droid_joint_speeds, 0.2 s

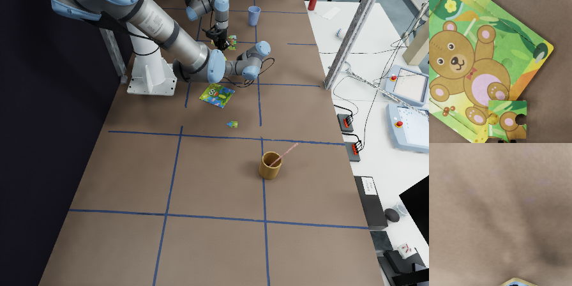R joints 34 -22 27 -38 150 114, 432 93 19, -52 40 -75, -60 -80 0, 0. L joints -29 -109 -102 -102 -109 58, 369 244 26, -1 0 -100, -78 62 1, 10. Camera 408 -1134 1004, -3 57 -82, 100 5 0

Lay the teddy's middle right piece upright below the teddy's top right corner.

[0.00, 0.00, 0.00, 0.00, 0.00, 0.00, 1.00, -0.13, 0.28, -0.01, -0.22, -0.09, -0.83, 1.00]
